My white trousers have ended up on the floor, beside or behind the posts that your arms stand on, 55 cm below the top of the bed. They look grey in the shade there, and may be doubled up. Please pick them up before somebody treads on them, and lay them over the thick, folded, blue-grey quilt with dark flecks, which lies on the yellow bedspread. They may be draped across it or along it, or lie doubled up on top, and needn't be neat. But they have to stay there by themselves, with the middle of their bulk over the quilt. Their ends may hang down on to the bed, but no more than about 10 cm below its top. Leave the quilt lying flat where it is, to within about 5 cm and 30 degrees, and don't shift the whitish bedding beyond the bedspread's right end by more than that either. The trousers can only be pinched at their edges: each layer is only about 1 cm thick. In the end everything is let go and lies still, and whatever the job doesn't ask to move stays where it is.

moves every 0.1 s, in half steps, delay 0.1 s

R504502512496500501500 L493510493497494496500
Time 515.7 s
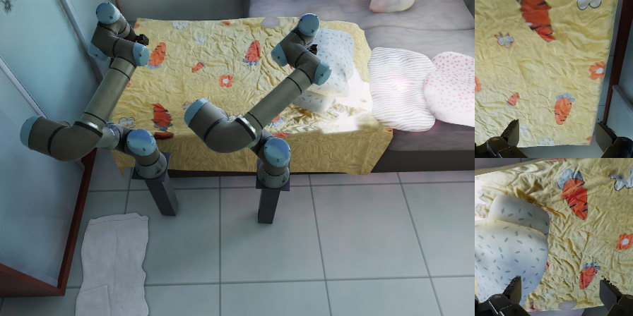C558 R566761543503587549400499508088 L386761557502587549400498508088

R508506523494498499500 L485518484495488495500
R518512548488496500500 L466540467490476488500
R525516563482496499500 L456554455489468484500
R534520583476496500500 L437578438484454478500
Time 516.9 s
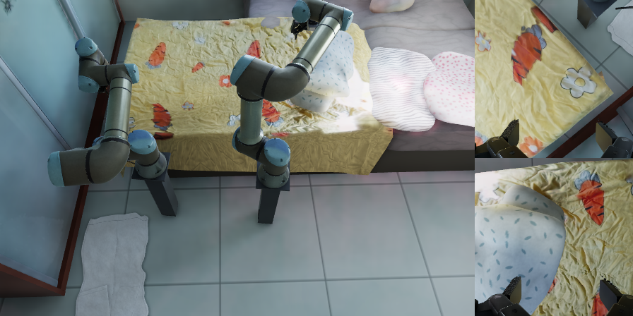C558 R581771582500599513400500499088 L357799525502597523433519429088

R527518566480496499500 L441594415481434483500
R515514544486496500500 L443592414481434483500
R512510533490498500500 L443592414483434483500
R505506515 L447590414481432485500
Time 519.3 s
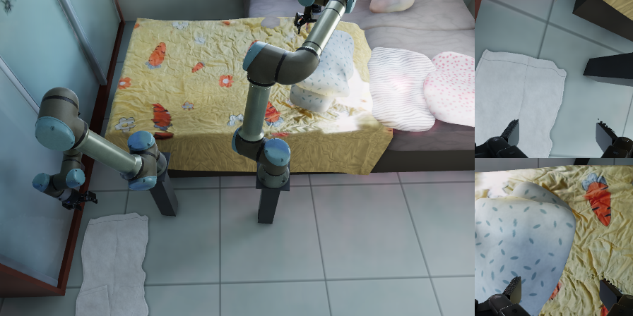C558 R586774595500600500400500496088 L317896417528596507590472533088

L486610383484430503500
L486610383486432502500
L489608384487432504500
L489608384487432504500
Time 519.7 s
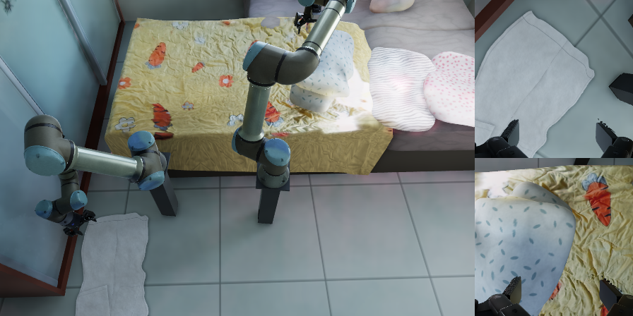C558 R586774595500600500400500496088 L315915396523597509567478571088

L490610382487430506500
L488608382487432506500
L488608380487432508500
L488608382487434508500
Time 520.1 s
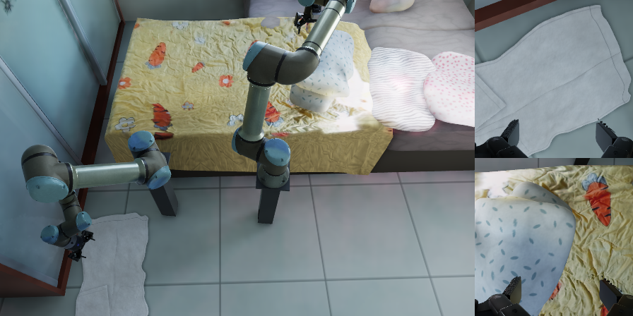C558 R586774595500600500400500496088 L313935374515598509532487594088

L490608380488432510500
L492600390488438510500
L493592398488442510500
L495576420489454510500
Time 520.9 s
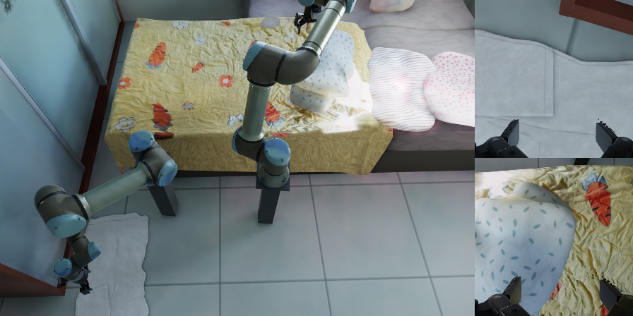C558 R586774595500600500400500496088 L310964342501600501470499595088

L501506492
hold
hold
hold
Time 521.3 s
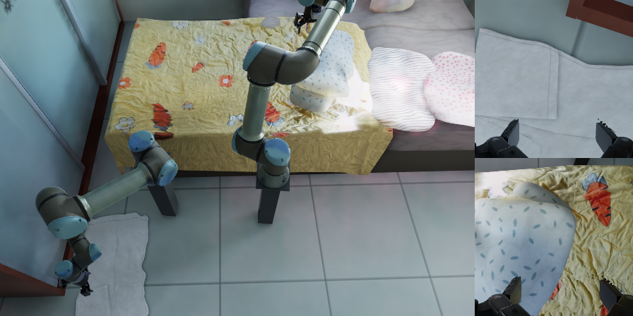C558 R586774595500600500400500496088 L310965341500600500468500595088

hold
L500516500
L500528500
L500556500
L502572500
L502588498
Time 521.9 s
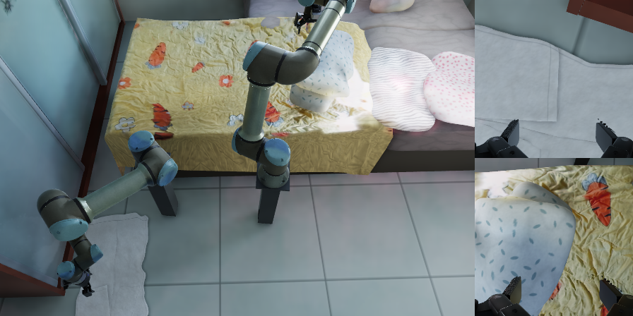C558 R586774595500600500400500496088 L310972341500600501468500595088

L502588498
L502580500
L500570500500502500500
L500556500
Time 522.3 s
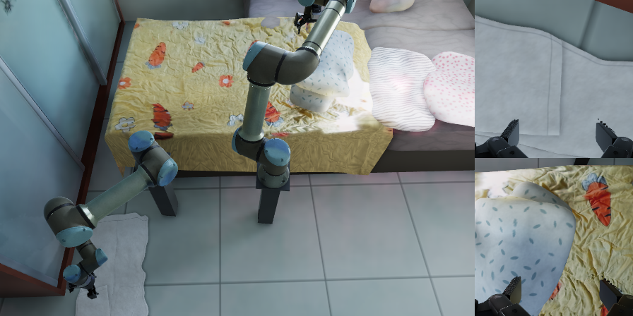C558 R586774595500600500400500496088 L311987341500600501468500595088

L500546498
L500532500
L500524500
L500512500
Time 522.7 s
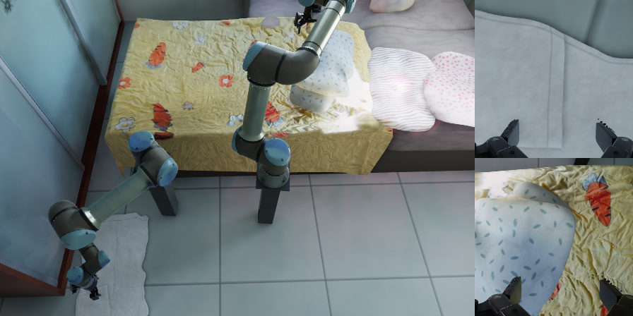C558 R586774595500600500400500496088 L311995341500600500469500595088

L500506500
hold
hold
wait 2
L500504500500500500460
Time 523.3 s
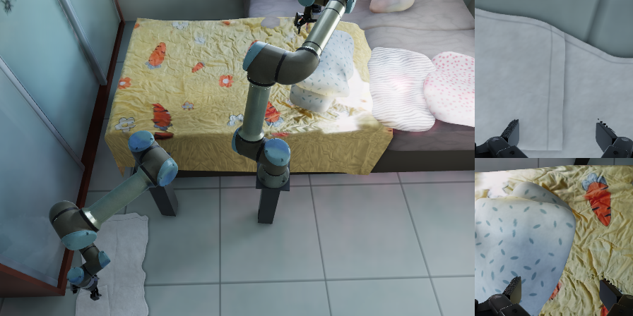C558 R586774595500600500400500496088 L311996341500600501469500595088

L500508500500500500460
L500510500500500500460
L500508500500500500460
L500504500500500500460
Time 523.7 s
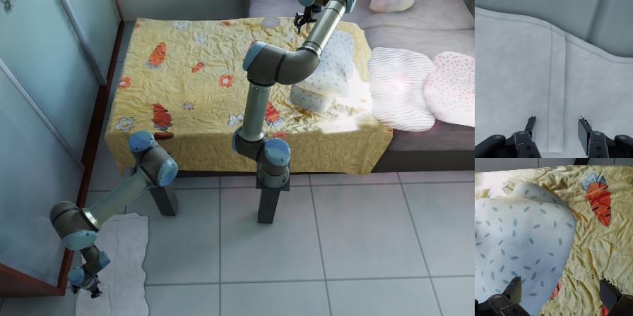C558 R586774595500600500400500496088 L311997341500600500469500595048

L500502500500500500460
L500500500500500500473
L500500500500500500488
L500500500500500500491
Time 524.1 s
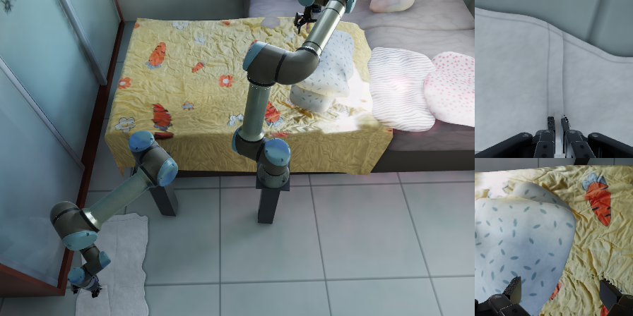C558 R586774595500600500400500496088 L311997341500600501469500595009

L500500500500500500491
L500500500500500500491
hold
L500490500
L500480500
L500460500
L497448496502500502491
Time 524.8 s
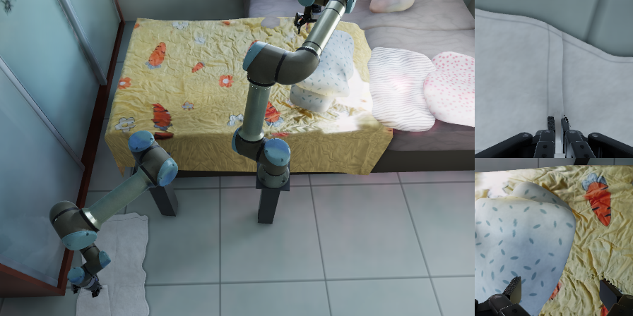C558 R586774595500600500400500496088 L311996341501600501469499595009

L500428498505500503491
L500416498507500503491
L503396504507500503491
L503386504507500503491
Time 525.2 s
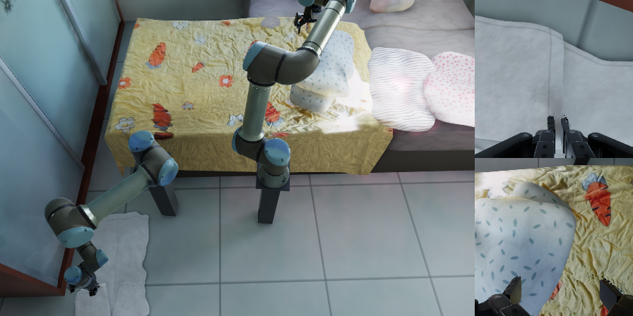C558 R586774595500600500400500496088 L312983341499600504469496595009

L505370507509500505491
L508364509511500504491
L512358512511500504491
L513358514511500504491
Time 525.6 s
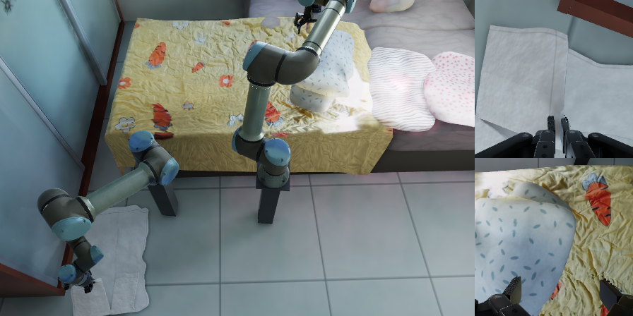C558 R586774595500600500400500496088 L313961343497599510469490594009

L515358518509502505491
L515360520509502505491
L518360523509500503491
L518362523509500503491
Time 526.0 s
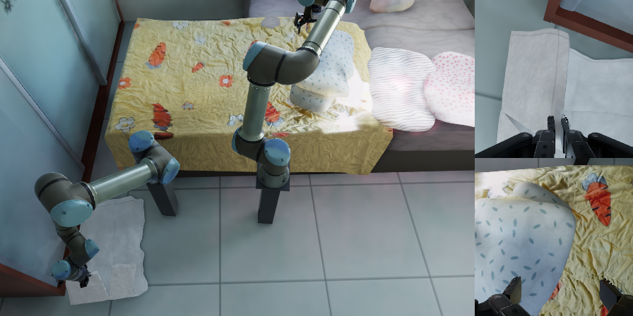C558 R586774595500600500400500496088 L316936346495599516470483594009

L519362527509500503491
L521362529509502505491
L522364533507500503491
L522366533507502503491
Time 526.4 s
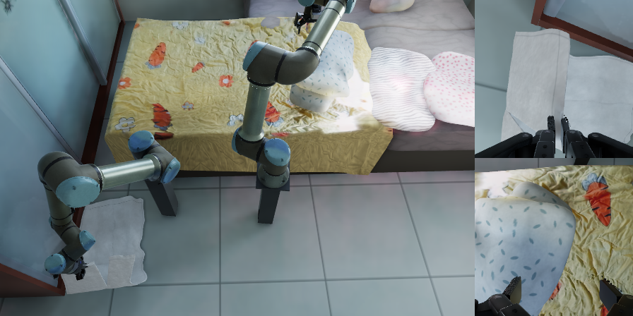C558 R586774595500600500400500496088 L320911352494597522470477593009

L520364535
L520364537505502503491
L521366539
L519366539504502501491
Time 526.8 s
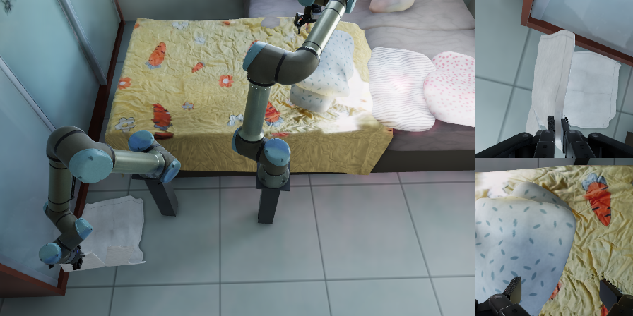C558 R586774595500600500400500496088 L324887358493597525471474592009

L521366541
L521366541502502502491
L519366541500502502491
L517366540500504502491
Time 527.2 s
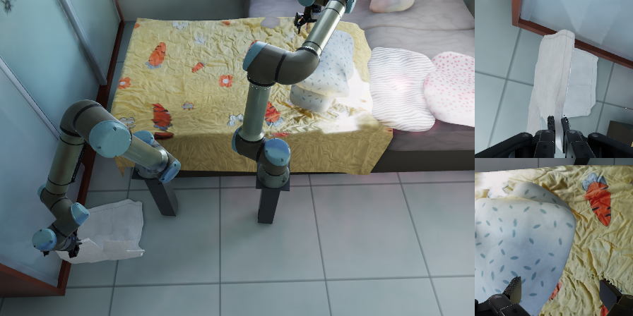C558 R586774595500600500400500496088 L328864365493596527472472592009

L515366540
L514366536
L512364535498504500491
L510362535
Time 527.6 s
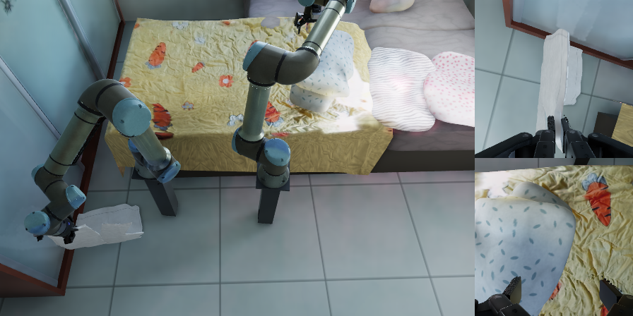C558 R586774595500600500400500496088 L332840373493596527474472592009

L508360533496508501491
L507362531496508501491
L503362530494512499491
L501362530494514499491
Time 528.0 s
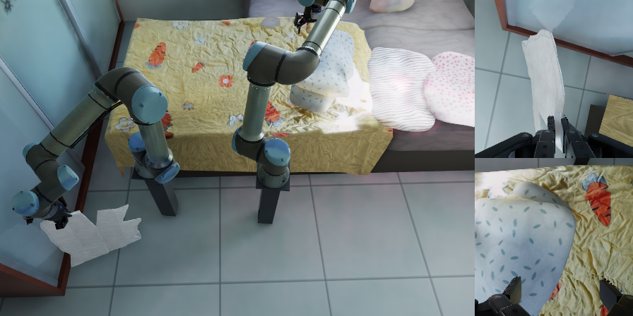C558 R586774595500600500400500496088 L333815379495596526478473594009

L495366531492518499491
L495368531492520501491
L492382528492522499491
L492394526492522501491
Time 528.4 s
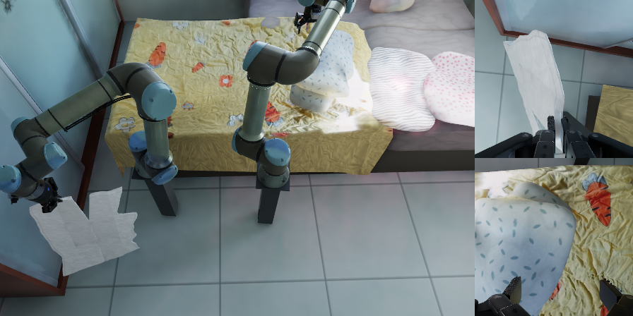C558 R586774595500600500400500496088 L333792384498597522488478597009

L491418520492520499491
L491430518494518501491
L494454511496514501491
L495466509498510500491
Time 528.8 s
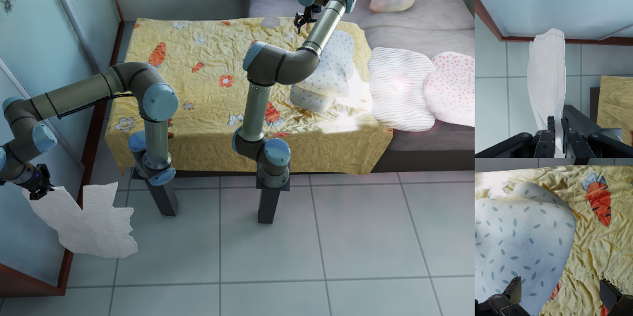C558 R586774595500600500400500496088 L332777388501598519500481598009

L499484506
L498490502
hold
hold
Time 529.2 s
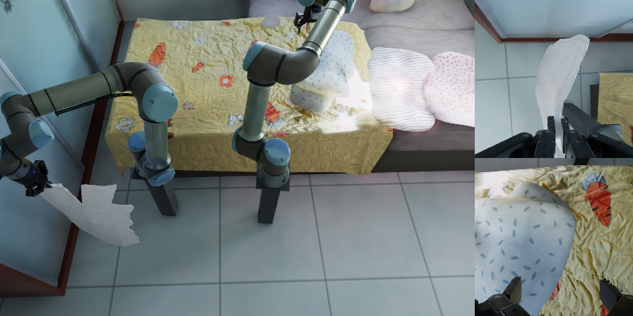C558 R586774595500600500400500496088 L331774388501598518503482598009

hold
hold
hold
hold
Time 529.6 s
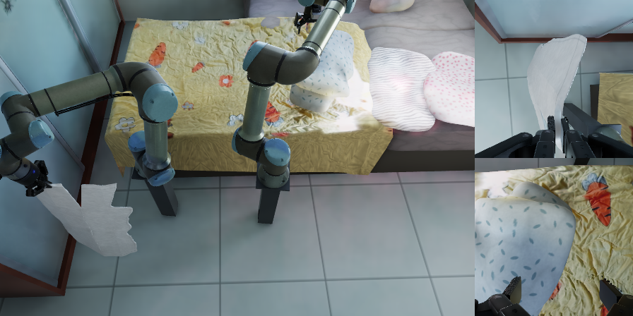C558 R586774595500600500400500496088 L331774388501598518503482598009

hold
hold
hold
hold
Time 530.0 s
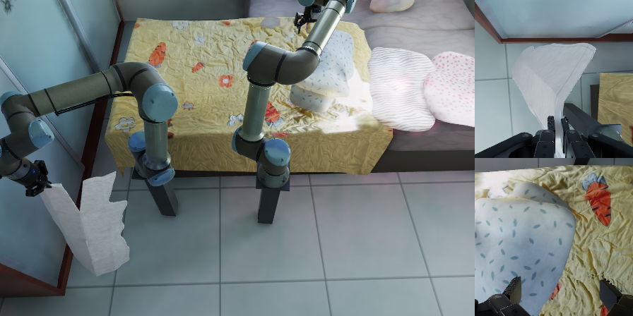C558 R586774595500600500400500496088 L331774388501598518503482598009

hold
hold
hold
hold
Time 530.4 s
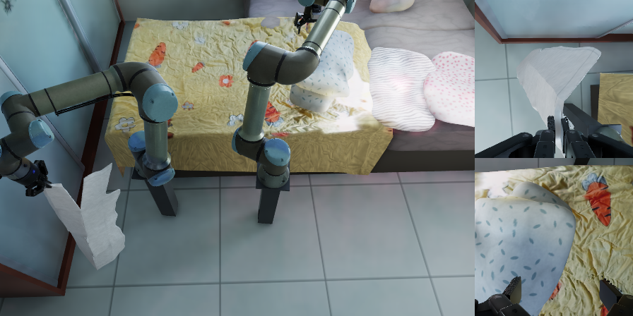C558 R586774595500600500400500496088 L331774388501598518503482598009

hold
hold
hold
hold
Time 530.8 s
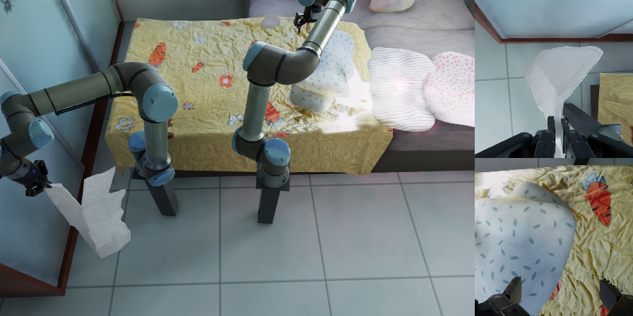C558 R586774595500600500400500496088 L331774388501598518503482598009

hold
hold
hold
hold
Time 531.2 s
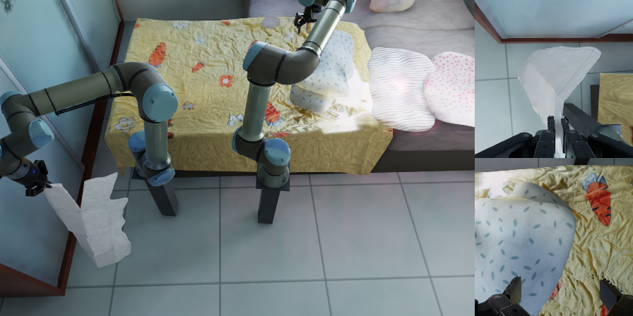C558 R586774595500600500400500496088 L331774388501598518503482598009

hold
hold
hold
hold
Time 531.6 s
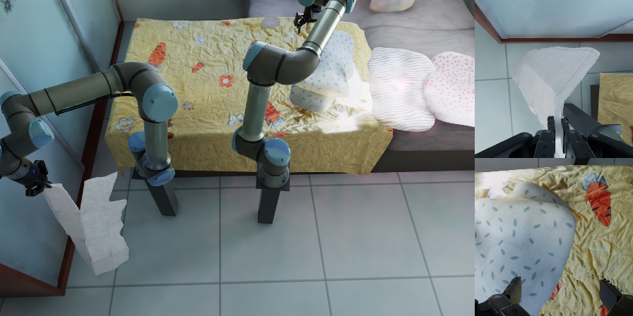C558 R586774595500600500400500496088 L331774388501598518503482598009

hold
hold
hold
hold
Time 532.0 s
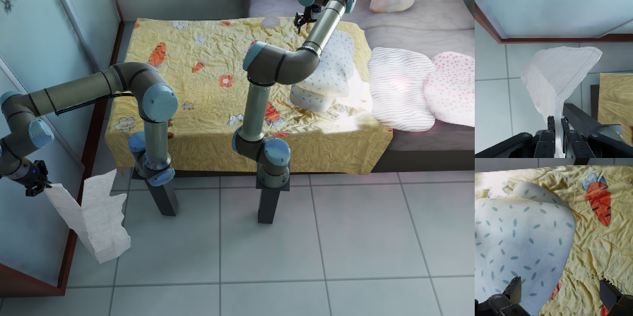C558 R586774595500600500400500496088 L331774388501598518503482598009

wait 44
L497496507498504500491
L494494511498508500491
L485488521496514501491
L482484525498518500491
L472474537496528501491
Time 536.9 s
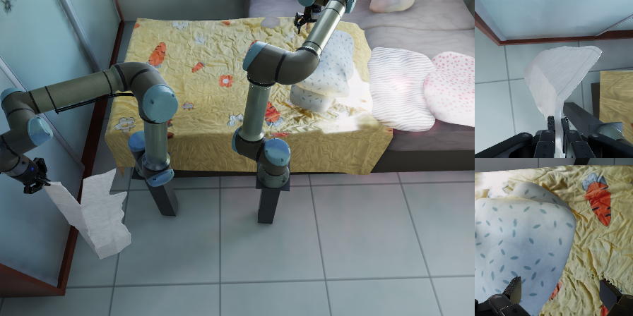C558 R586774595500600500400500496088 L329773391502599516509484598009

L469472544496532501491
L460466562492540503491
L455464570492544503491
L448458590492550503491
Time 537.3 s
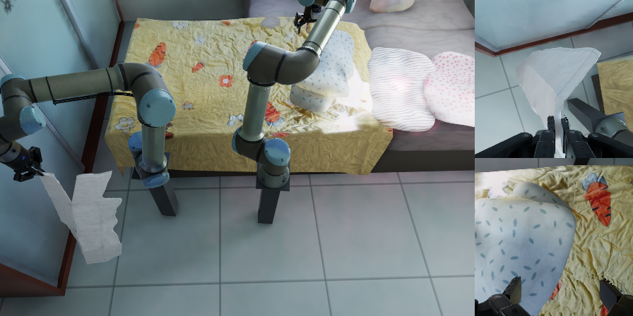C558 R586774595500600500400500496088 L323768400504599512529487595009

L445456596492552503491
L444454613493554505491
L445456619493554505491
L448460628495550505491
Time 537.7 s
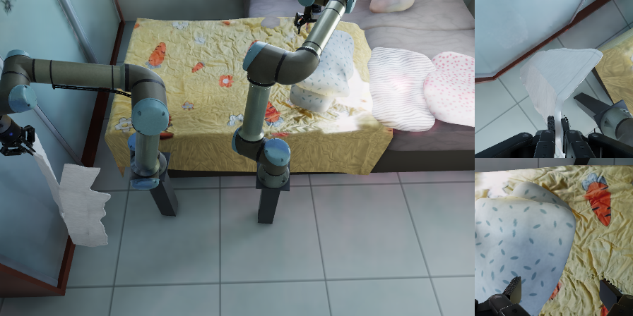C558 R586774595500600500400500496088 L313760418504600506559492580009

L451462630495548505491
L455466633497542505491
L458470635497538505491
L462476638496532503491
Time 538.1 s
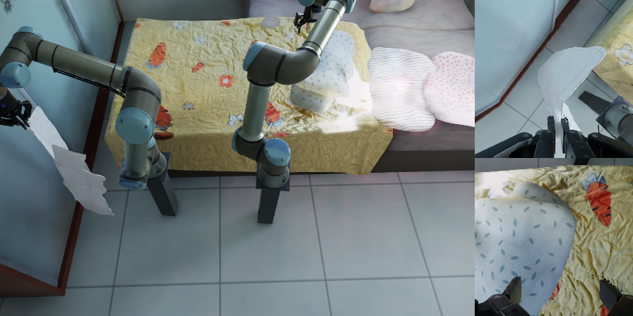C558 R586774595500600500400500496088 L305753442502600502580497560009

L467478639496530503491
L471480643498526500491
L473484642500524502491
L477488644500520500491
